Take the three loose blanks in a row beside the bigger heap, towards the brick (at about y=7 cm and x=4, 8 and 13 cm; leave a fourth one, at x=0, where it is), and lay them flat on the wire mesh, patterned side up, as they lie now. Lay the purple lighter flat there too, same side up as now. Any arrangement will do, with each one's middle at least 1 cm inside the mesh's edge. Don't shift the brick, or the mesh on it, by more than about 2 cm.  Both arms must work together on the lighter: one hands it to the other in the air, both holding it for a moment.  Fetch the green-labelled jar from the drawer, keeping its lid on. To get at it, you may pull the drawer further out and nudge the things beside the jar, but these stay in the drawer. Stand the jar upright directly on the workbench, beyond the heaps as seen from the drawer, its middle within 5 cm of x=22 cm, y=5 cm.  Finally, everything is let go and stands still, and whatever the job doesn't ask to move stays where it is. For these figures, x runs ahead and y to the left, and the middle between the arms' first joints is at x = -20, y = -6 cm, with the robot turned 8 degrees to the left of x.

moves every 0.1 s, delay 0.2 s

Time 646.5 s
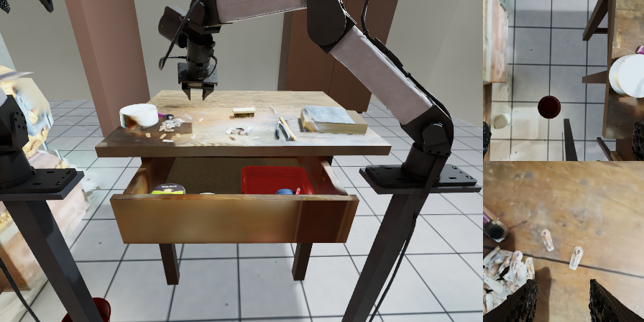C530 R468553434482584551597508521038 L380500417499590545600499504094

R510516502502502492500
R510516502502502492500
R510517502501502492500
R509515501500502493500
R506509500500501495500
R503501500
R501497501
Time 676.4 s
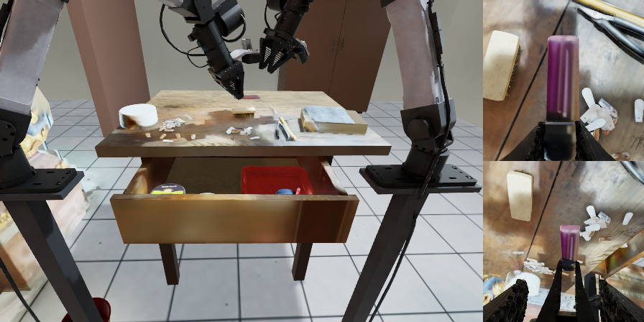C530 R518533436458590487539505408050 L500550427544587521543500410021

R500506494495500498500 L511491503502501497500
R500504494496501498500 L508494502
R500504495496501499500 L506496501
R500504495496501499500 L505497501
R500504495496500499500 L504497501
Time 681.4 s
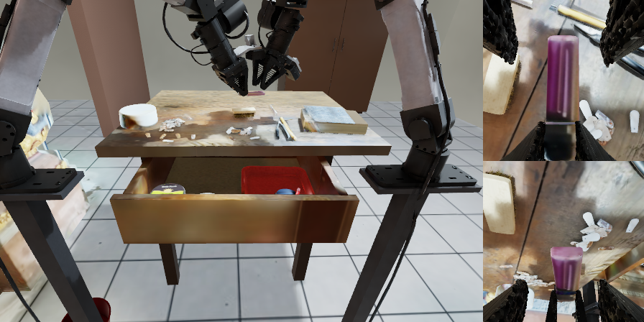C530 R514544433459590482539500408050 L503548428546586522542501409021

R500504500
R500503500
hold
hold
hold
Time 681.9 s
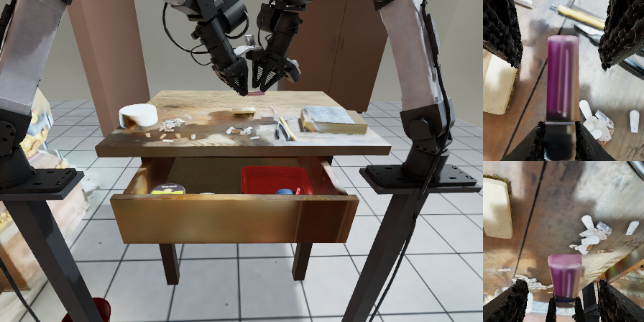C530 R513546433460590482539499408050 L503548428546586522542501409021

hold
R501500500501500500494
R501500500501500500494
R501500500501500500488
R500497501501500500488
R500497501501500500488
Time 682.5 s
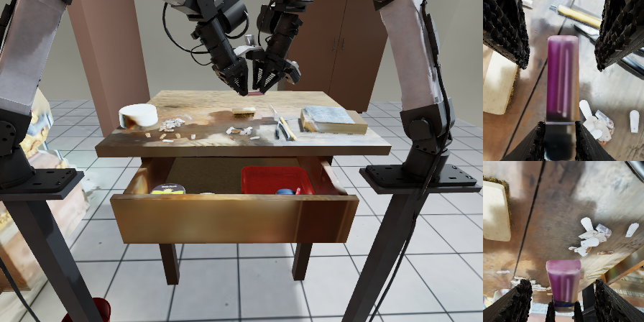C530 R514547433460590482539498408041 L503548428546586522542501409021

R500496501501500500488
R500496501501500500488
R500496501501500500488
R500496501501500500488
R500496502501500501490
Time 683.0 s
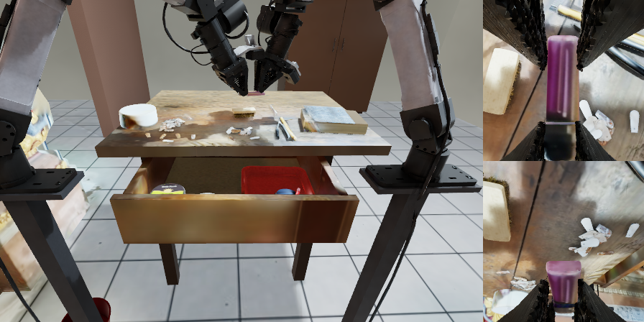C530 R514547433460590482539498408018 L503548428546586522542501409021

R501496502501500501493
R501497502501500500495
R500497502
R501497502
R501496502
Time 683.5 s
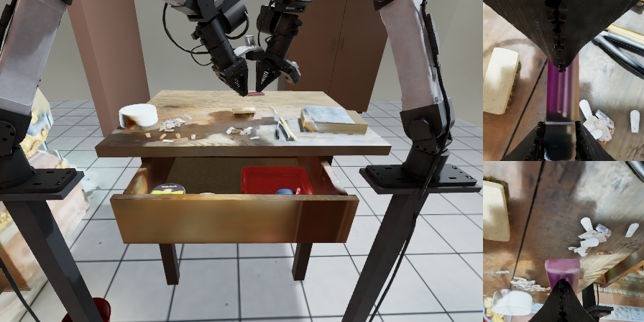C530 R513547432460590482539498408000 L503548428546586522542501409021

R500496502
R500496502
R501496502
R501497502
R501496502
R500496502
R500496502
R501496502
R500496502
R500496502
R501497502
R501497502
R500496502
R501496502
R500496502501500501540
R500496502501500500540
R501497502501500500524
R500496502
R501496502
R501496502
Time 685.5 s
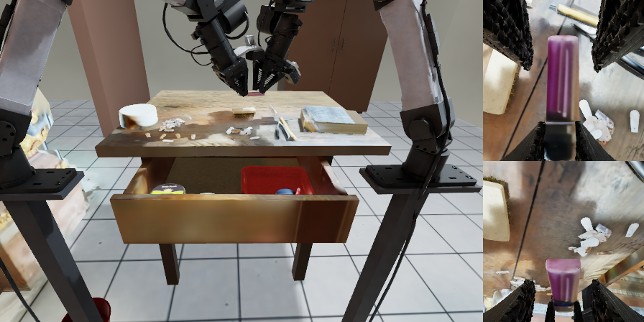C530 R513547432460590482539498408042 L503548428546586522542501409021

R500497502
R500496502
R501498502
R501500502
R501502502
R501504502
R502504502
R502504501
R502502502
R502501502
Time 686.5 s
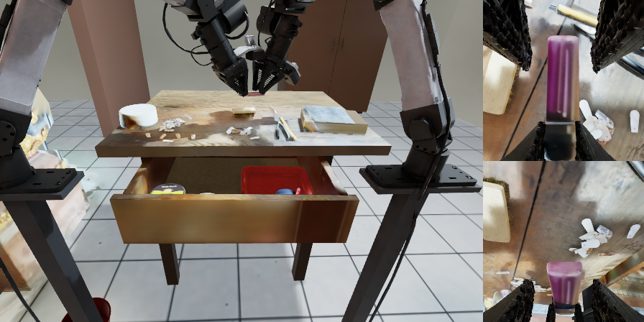C530 R513547433460590482539499408042 L503548428546586522542501409021

R502501502
R502501502
R502501501
R502501501
R502501501
R502500501
R502500501
R502500501
R502500501
R502502502
R501503502
R501504501
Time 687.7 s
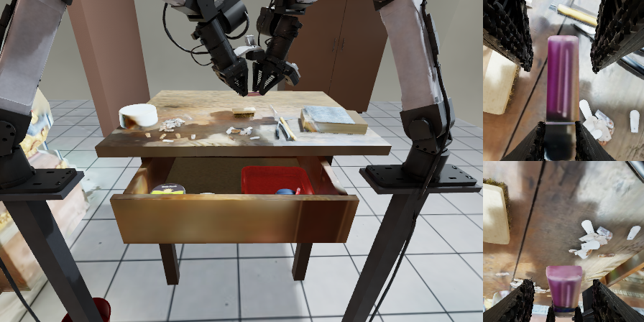C530 R513548432460590482539499408042 L503548428546586522542501409021

R501505501
R501503501
hold
R500500502501500501494
R500500501501500501494
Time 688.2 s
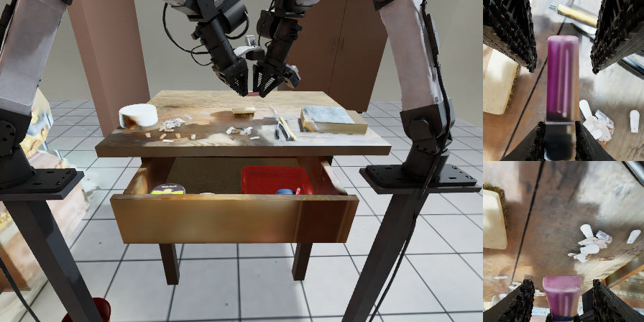C530 R514550432460590482539498408042 L503548428546586522542501409021

R500499501501500500488
R500498501501500500488
R500497502501500501488
R500497502501500501488
R500497502501500501488
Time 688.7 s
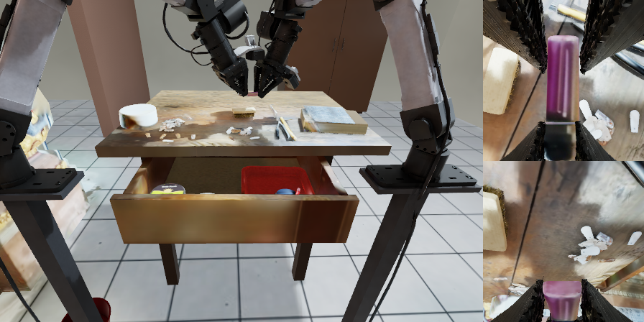C530 R514550432460590482539498408024 L503548428546586522542501409021

R499497501501500501489
R500497501501500501494
R499497501501500500494
R500497501501500500494
R500497501501500500504
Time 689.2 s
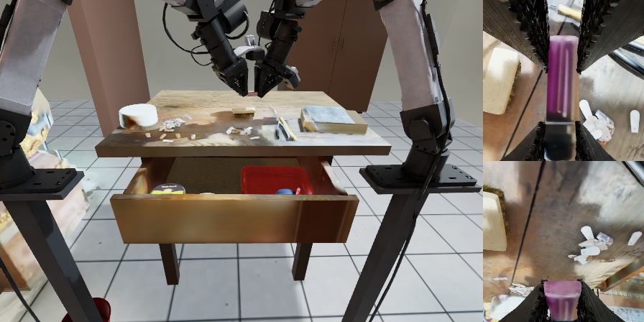C530 R514550432460590482539499408021 L503548428546586522542501409021

R500497502
R500497502
R500497502
R500497502
R500497502
R500497502
R500497502
R500497502
R500497502
R500497501
R500497501
R499497501 L500500500500500500530
R499497501 L500500500500500500530
R499497501 L500500500500500500517
R499496501
R499496501
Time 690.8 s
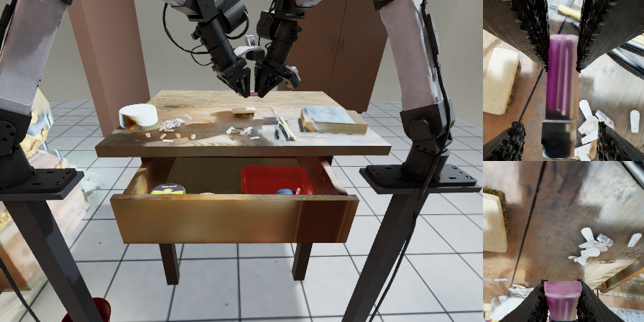C530 R514550432461590482539499408021 L503548428546586522542501409050

R499496501
R506496504 L494495497
R512496506 L488490494
R525496506500501501500 L477487486499501500494
R539496506500503501500 L467484479499502501494
R534496501 L472486481499502501493
R534492494501502502500 L473495477499505503500
R534489490502502503500 L470509471498507505500
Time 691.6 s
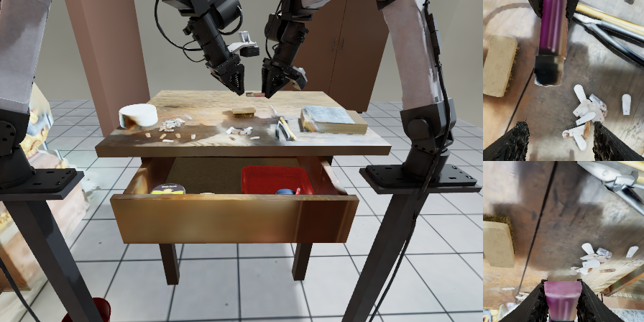C530 R523552436461590483533496406021 L498543423547585522541501409043

R538490487502503503500 L465518465496508508500
R539490491503505503500 L467517464497509507500
R539491493504505504500 L470513464498509506500
R538493491503505503500 L470514460498510506500
R526493493503502503500 L478510469498509504500
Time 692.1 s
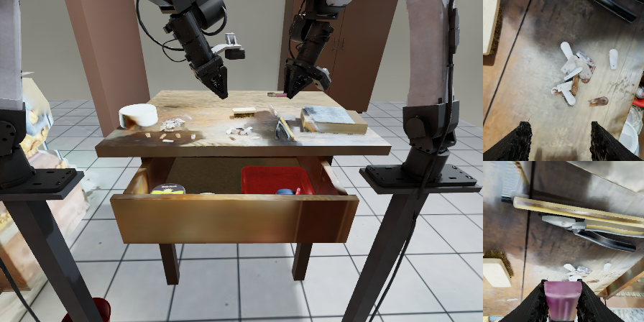C530 R539551432460591486525496403021 L487547413542589517535500406041

R526493493503502503500 L478512470498509505500
R529495491503503503500 L475514468498509505500
R538495488502505503500 L470518461497510507500
R528494491503503503500 L476513469498508505500
R526494491503502503500 L477512470498508505500
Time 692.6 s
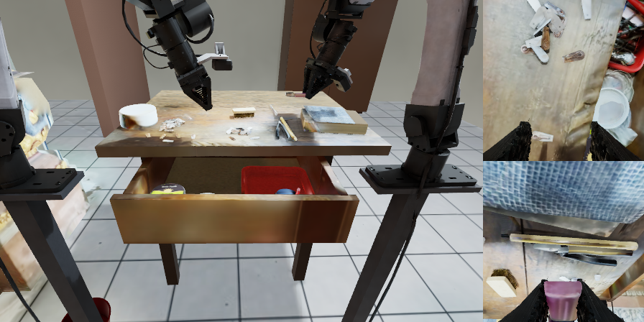C530 R552550430459591490516497401021 L478551401538592510526500403041

R528496488502502503500 L473515467498509506500
R534496485501503503500 L468518461497510507500
R527495488501502503500 L474514469497508506500
R521497487500501503500 L474514470497508506500
R519500483499500502500 L471517467497508507500
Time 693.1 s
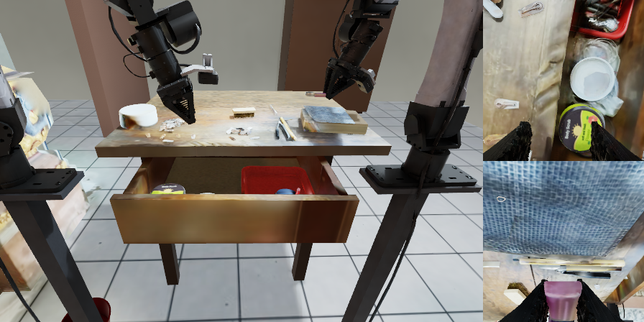C530 R566549430458591498506500400021 L471555390535593506517500401041

R522502481498501502500 L464521459496510509500
R517500483 L470517468497508507500
R510504485 L471520471497507507500
R504510485499498503500 L470527471497507508500
R502510486499498503500 L472527473497506508500
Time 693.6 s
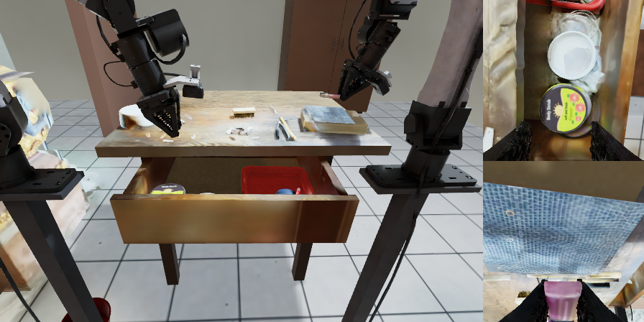C530 R574551429458591499502500400021 L464559380532595502508499400041

R501512492501498503500 L480530482498504506500
R498512497503498503500 L488530492499502503500
R498511497503498503500 L491529495
R498511497502498503500 L492531496500502503500
R497509498502498503500 L492530496499502503500
